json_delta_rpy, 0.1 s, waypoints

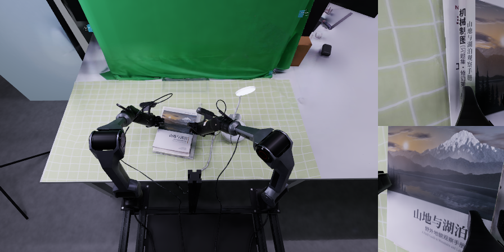R 307 31 68, 25 49 -83, -5 -85 -52, 23. L 353 210 58, 28 -45 -85, -16 -89 42, 33. Camera -166 41 983, 48 1 -88, 2 -100 0

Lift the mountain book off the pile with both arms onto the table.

{"right": {"position": {"x": -1.0, "y": -3.0, "z": -6.2}, "rotation": {"roll": -0.4, "pitch": 0.3, "yaw": 0.1}, "grip": 0.22}, "left": {"position": {"x": 1.5, "y": 3.1, "z": -0.6}, "rotation": {"roll": 0.1, "pitch": -0.5, "yaw": 0.6}, "grip": 0.33}}
